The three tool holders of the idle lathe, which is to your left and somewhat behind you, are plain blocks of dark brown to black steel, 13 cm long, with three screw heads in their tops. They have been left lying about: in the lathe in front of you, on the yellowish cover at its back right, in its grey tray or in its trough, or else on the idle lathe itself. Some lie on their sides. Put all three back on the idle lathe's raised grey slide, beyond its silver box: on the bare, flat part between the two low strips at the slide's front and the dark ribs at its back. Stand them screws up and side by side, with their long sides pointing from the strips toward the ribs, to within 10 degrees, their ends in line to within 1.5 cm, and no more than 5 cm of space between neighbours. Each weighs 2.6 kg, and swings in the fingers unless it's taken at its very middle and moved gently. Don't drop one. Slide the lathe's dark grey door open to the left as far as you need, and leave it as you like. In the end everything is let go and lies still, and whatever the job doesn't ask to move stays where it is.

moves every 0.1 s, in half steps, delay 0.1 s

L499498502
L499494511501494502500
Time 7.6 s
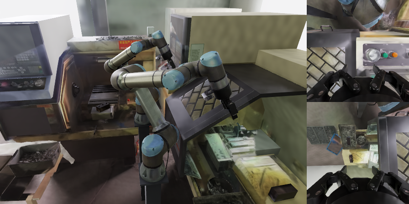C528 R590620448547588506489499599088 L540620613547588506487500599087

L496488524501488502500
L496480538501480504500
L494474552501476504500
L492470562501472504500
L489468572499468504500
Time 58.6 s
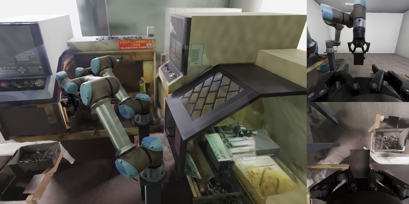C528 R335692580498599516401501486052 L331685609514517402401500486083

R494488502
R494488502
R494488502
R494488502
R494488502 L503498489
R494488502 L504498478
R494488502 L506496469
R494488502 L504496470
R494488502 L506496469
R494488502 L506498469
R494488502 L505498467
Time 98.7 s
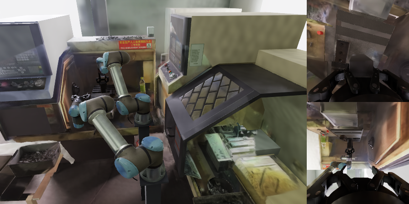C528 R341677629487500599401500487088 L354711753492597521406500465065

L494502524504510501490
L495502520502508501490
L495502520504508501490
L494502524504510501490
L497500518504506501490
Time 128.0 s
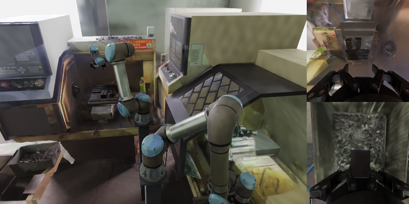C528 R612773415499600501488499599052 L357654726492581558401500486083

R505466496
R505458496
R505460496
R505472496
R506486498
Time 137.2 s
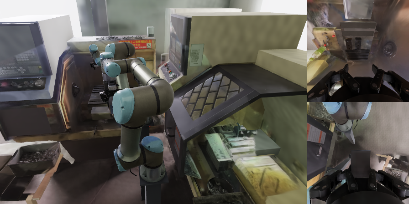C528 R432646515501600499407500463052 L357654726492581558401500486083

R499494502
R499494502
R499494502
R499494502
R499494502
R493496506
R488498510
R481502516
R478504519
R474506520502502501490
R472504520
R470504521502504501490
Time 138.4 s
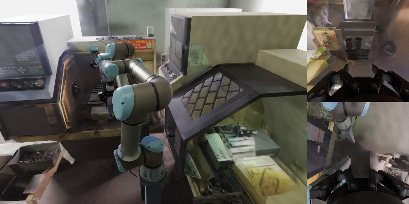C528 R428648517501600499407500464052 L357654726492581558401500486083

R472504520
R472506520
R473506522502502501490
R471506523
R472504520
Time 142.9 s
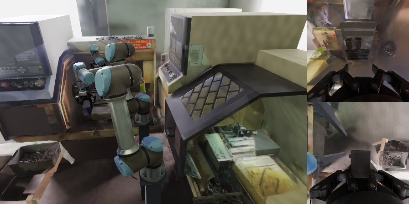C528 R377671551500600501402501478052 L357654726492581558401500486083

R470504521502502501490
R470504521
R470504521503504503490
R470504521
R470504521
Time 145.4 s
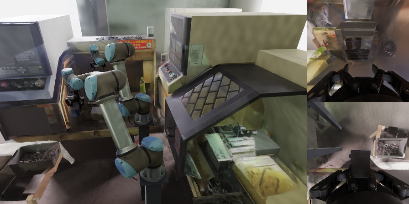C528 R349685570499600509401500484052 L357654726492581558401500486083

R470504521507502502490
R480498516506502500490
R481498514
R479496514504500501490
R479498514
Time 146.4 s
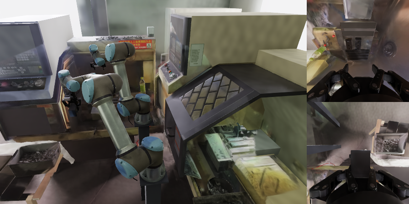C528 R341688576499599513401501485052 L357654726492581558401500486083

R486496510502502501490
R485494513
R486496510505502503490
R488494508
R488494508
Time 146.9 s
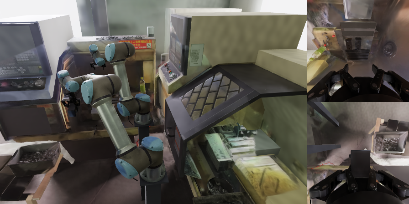C528 R339689577499599514401500486052 L357654726492581558401500486083

R490494507
R488492510
R490492507
R490494507
R491492507
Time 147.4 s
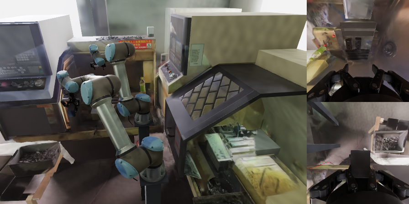C528 R337690578498599514401500486052 L357654726492581558401500486083

R491492507504500501490
R491492507
R490492507
R493494504
R493490504
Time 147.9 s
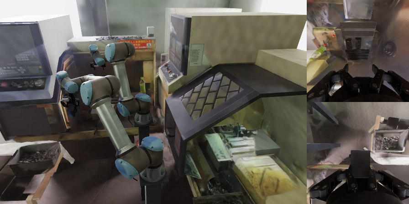C528 R336691579499599515401501486052 L357654726492581558401500486083

R493492504
R491490507
R491492507
R491492507
R491492507
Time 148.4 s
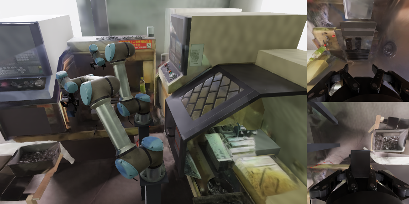C528 R335691580499599515401501486052 L357654726492581558401500486083

R493490504
R493490504
R495490504
R495490504
R497490503
R497490503
R497490503
R497488503
R497488503
R497490503 L497504497
R497490503 L488516487492498500500
R497488503 L475536470481496497500
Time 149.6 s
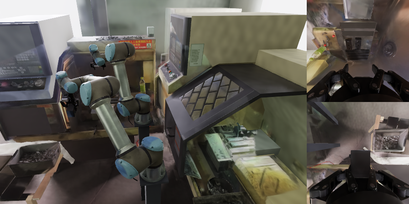C528 R335692580499599515401501486052 L357655725492582557401499486083

R495488504 L464554452468492496500
R495488504 L457562433459492495500
R495488504 L456566417453492494500
R497488503 L455566398446494494500
R497488503 L460562387444496493500
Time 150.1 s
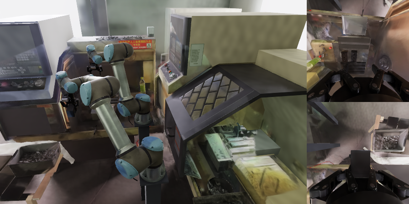C528 R335692580499599515401501486052 L349667712492595532402498481083

R497490503 L466552377442500491500
R497490503 L472540371441502489500
R497488503 L479526371443502489500
R497488503 L483514378449504487500
R497488503 L487504392455504488500
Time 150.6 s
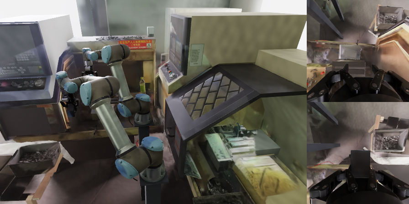C528 R335692580499599515401501486052 L342677684500599487402497482083

R495488504 L489496410462506490500
R495488504 L493494431471506493500
R495488504 L496494457482504495500
R497490503 L499498480493502498500
R497490503 L499500496
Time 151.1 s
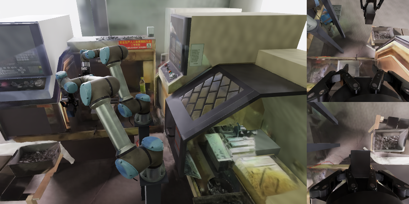C528 R335692580499599515401501486052 L341676667505593463401500486083

R497490503
R497488503
R497488503
R497488503
R497488503
R497488503
R497488503
R495488504 L499504488496498499500
R495488504 L496518457481494497500
R495488504 L492534413461490494500
R497488503 L490546374443486491500
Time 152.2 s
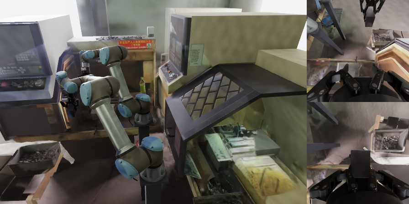C528 R335692580499599515401501486052 L340678662507590457401500485083

R497488503 L489542347431488490500
R497488503 L486532336422490488500
R497488503 L480518337420498487500
R497488503 L473506352423502486500
R497488503 L469498374432508486500
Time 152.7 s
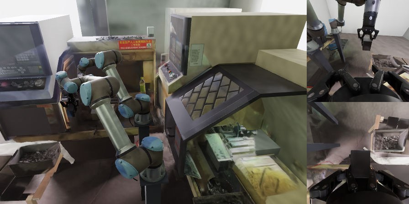C528 R335692580499599515401501486052 L337685628517552416402498479083

R497488503 L468494399444510486500
R497488503 L471494425457510487500
R497488503 L479496456475508490500
R497488503 L491500482488504495500
R497488503 L496502495
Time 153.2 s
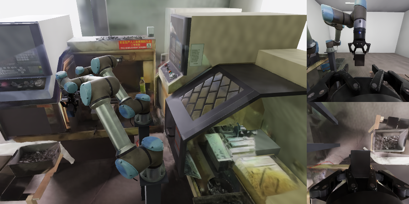C528 R335692580499599515401501486052 L331683609514518403401500486083

R497488503 L501504498
R497488503
R497488503
R497488503
R497488503
R497488503
R497488503
R497488503
R497488503
R497488503 L501500489
R497488503 L502502479
R497488503 L504502470
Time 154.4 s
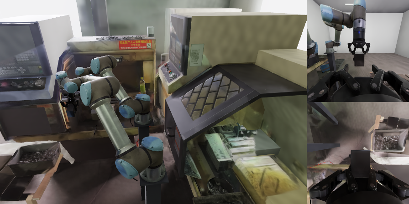C528 R335692580499599515401501486052 L331684608514517402401501486083

R497488503 L504500470
R497488503 L504500470
R497488503 L504500470
R497488503 L504502470
R497488503 L504502468
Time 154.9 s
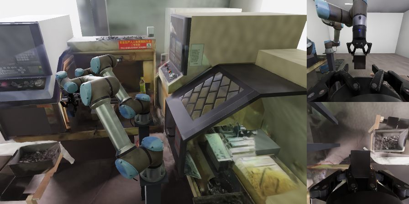C528 R335692580499599515401501486052 L332685600514517402401501486083

R497488503 L502502470
R497488503 L503500472
R497488503 L501500481
R497488503 L502500483
R497488503 L502500483
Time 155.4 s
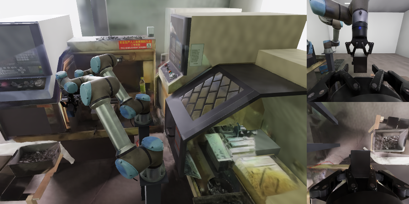C528 R335692580499599515401501486052 L333686595514517402401501486083

R497488503 L503500481
R497488503 L501500487
R497488503 L499500490
R497488503 L499500488
R497488503 L500500485
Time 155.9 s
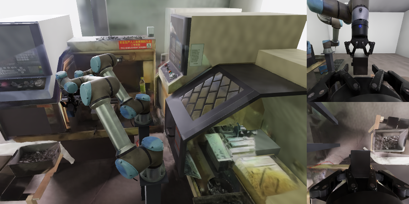C528 R335692580499599515401501486052 L334686592514517402401501486083

R497488503 L501498487
R497488503 L502498491
R497488503 L500498492501500502489
R497488503 L500498492501500502489
R497488503 L499498490501500502489
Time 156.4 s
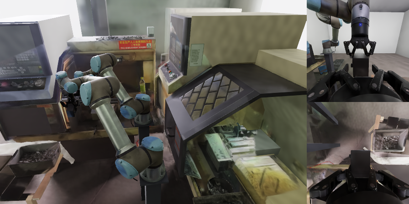C528 R335692580499599515401501486052 L334687589514517402401500486077

R497488503 L500498492
R497488503 L500500492
R497488503 L500498494
R497488503 L500498494
R497488503 L499498496
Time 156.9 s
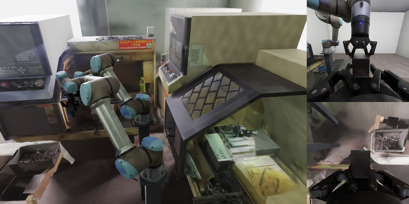C528 R335692580499599515401501486052 L334687587514517402401500486072

R497488503 L499498496
R497488503 L499498496
R497488503 L501498496
R497488503 L500498494
R497488503 L500498494
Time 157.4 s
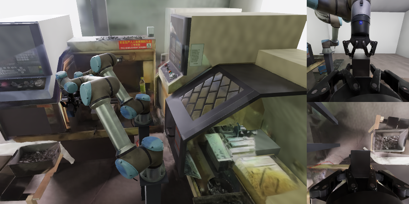C528 R335692580499599515401501486052 L334687586514517402401500486072

R497488503 L498498494
R497488503 L499498496
R497488503 L499498496
R497488503 L499498498500500500489
R497488503 L499496498500500500489
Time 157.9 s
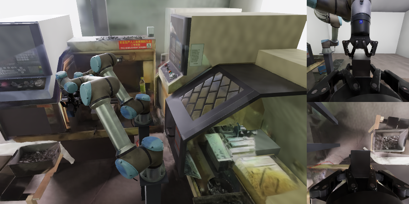C528 R335692580499599515401501486052 L334688585514517402401500486071

R497488503 L500496500500500500484
R497488503 L498498501500500500494
R497488503 L498498501500500500460
R497488503 L498498501500500500460
R497488503 L500498500500500500460
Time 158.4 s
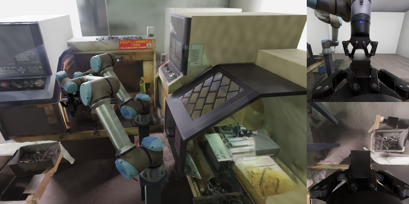C528 R335692580499599515401501486052 L334687585514517402401500486052

R497488505 L500498500500502500460
R497490505 L500498500500502500460
R497490505 L500498500500500500460
R497490505
R499490504
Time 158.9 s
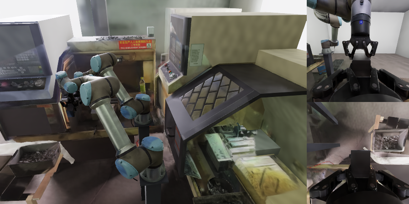C528 R335691580498599516401501486052 L334687585513517402401500486052

R499492502
R499492502
R499492502
R499492502
R499492502
R499492502
R500492508507500502490 L501500504504500501490
R499490513511500503490 L502498508506500500490
R501488520518500503490 L504494515515500502490
R501484527519500503490 L503490520519500503490
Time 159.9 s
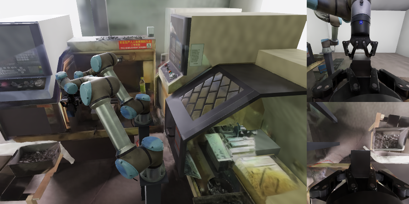C528 R335691581498598519401500486052 L334687586514520403401500486052

R503482532524500504490 L505488526524500504490
R504482536526500505490 L506488529526500503490
R504484528522500504490 L506492523519500503490
R504484528524500504490 L504490524521500502490
R502484531524500504490 L504490524521500502490
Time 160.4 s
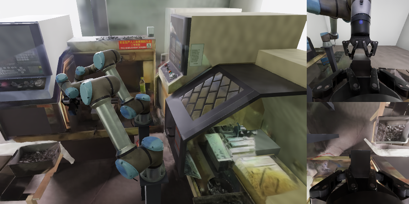C528 R336690587495594535401500486052 L335685592513536408401500486052

R502484529522500504490 L504490524521500502490
R502484529522500504490 L504492524519500503490
R502484531524500504490 L504490524521500502490
R504482528522500504490 L504490522519500503490
R504482528522500504490 L504490524521502502490
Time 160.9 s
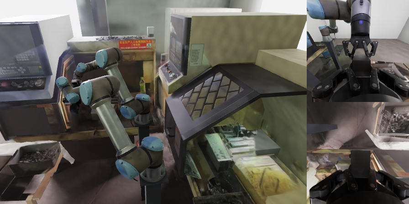C528 R336688594493585552401500486052 L336682597512553416401500486052

R504486530524500504490 L505492526522500504490
R504484528524500504490 L504492524521500502490
R500500500500500500490 L500500500500500500490
R500500500500500500490 L500500500500500500490
R497502490
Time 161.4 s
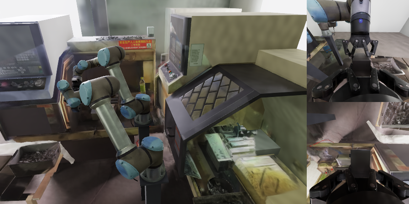C528 R337687597492580559401500486052 L337681600512560421401501486052

R498496501507500502490 L500496508507500502490
R496500495 L501500502
R495500497 L501498502
R494498500 L502498499
R494498502 L501498498
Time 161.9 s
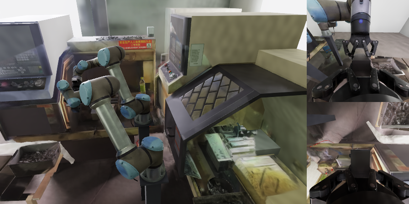C528 R337687597492579560401500486052 L337681600511561422401500486052

R497498503 L499498498
R500498500 L498498499
R502498499 L496498501
hold
hold
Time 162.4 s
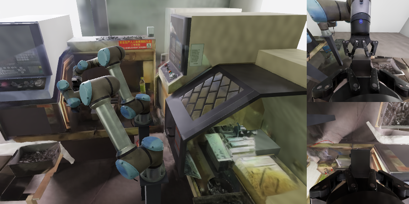C528 R337687597491580560401500486052 L337681600511561422401500486052

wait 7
L499498502
hold
L501498502
hold
L501498502
L500498500
L502498499
hold
hold
hold
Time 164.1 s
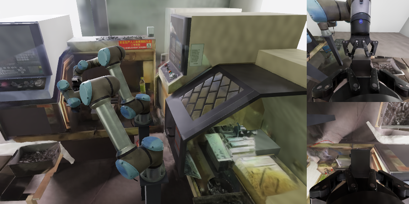C528 R337687597491579560401500486052 L337681600511562422401500486052

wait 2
R499498504504500499490 L501498502502500499490
R500498508506500500490 L502496506504500501490
R501494518515500502490 L504494513513500501490
R502494522518500503490 L505492517517500502490
R504494530523500502490 L504492524523500502490
R504494530524500504490 L504492524524500504490
R503496524519500503490 L503494518519500503490
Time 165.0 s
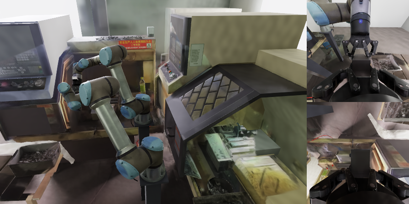C528 R338685601490571569401500486052 L338679603510570430401500486052

R503496524519500503490 L505494517519500503490
R504494528521500502490 L504494522521500502490
R503496524519500501490 L505494519517500502490
R503496524519500501490 L505494517517500502490
R503496526521502502490 L505494519519500503490
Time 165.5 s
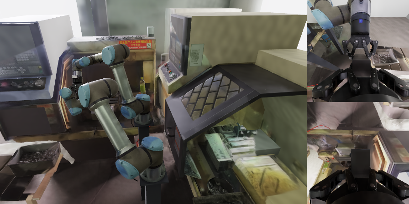C528 R339684607489560579401500486052 L339677608508580441401500486052

R503494524519500503490 L503494518519500503490
R503494524518500503490 L505494517519500503490
R503494526519500503490 L503494520521500502490
R503494524519500503490 L505494517519500501490
R503494524519500503490 L505494517519500501490
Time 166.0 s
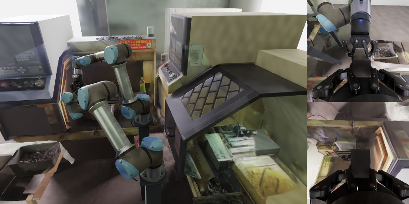C528 R339682612488546588401500486052 L340676612506589455401500487052

R504494528521500502490 L505494519519500503490
R503494524518500503490 L505494517518500503490
R502496522518500503490 L504496515517500502490
R502496522518500503490 L504496515517500502490
R503496526519500503490 L505496517519500501490
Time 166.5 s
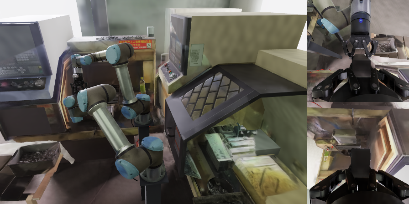C528 R340681617487533593401500486052 L341674616504594467401500487052

R504496522517500502490 L504496515517500502490
R501496520515500502490 L504496513515500502490
R501496520515500502490 L504496513515500502490
R501496518513500503490 L503496512513500501490
R502498514513500501490 L503498510513498501490
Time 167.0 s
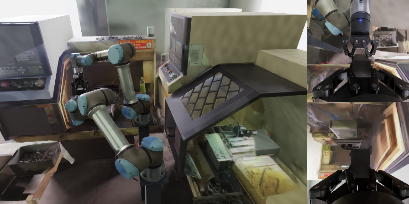C528 R341679622487521597401500486052 L341673620502598480401500487052

R502498514511500503490 L505498509511500501490
R502500514511500501490 L504498507511500501490
R501500512509500502490 L502498508509500502490
R499500511508500500490 L502498506508500500490
R501502510506500500490 L502500506506500500490
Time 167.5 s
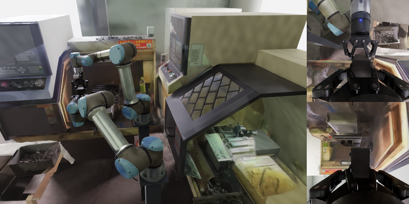C528 R341678625487512598401500487052 L342672623501599488401500487052

R500502508506500500490 L501500504506500500490
R500502506507500502490 L501500504506498500490
R500502506506500500490
R500502508 L501498504504500501490
R500502506504500501490 L503500503504500501490
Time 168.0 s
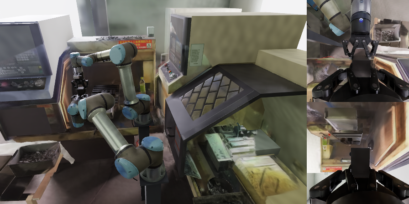C528 R341677626487507599401500487052 L342672624501600493401500486052

R500502506 L501498504
R500504506504500501490 L501500502504500501490
R500504506504498501490 L501500504504500501490
R500504506 L501500504506500500490
R500504506504498501490
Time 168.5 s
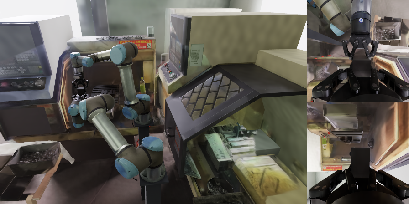C528 R342677628487504599401500487052 L343672625500600496401500487052

R499504504 L501498502504500501490
R500504506504500501490 L501498504
R500504506504500499490 L501498504504500501490
R500504506 L501498504504500501490
R499504504
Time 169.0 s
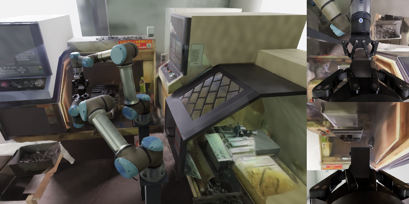C528 R342677629487501599401500487052 L343672626500600499401500487052

R499506502
R498506501
R498506501
R498506501
R498506501
R498506501
R498506501
R498506501
R498506501 L498498501
R498506501
R498506501 L498496501
R498508501 L498496501
R498508501 L497496503
R498508501 L497496503
R498508501 L497496503
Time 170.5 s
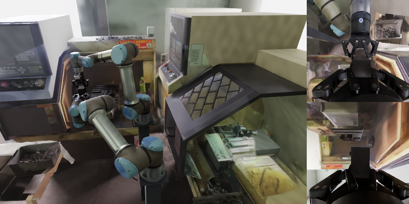C528 R342676629487500599401500487052 L343671626500600500401500487052

R498508501 L497496503
R498508501 L497496503
R498508499 L499496502
R498508499 L499496502
R498508499 L499496502
R498508499 L499496502
R498508499 L499496502
R498508499 L499496502
R498508499500500500536 L499496502
R498508499500500500536 L499496502
R498508499500500500536 L498496501
R499504498500500500530 L498494501
